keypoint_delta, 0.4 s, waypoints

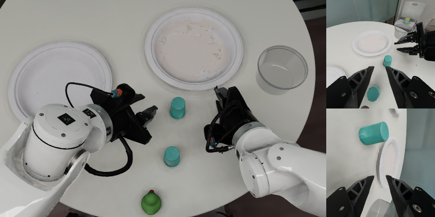R 130 700 311, -23 57 79, -16 -82 55, 27. L -33 633 267, 48 68 56, 75 1 -66, 27. Camera 750, 0 93 37, 100 0 0

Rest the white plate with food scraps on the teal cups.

R493522527499495503501503498 L500500500496500503503500497
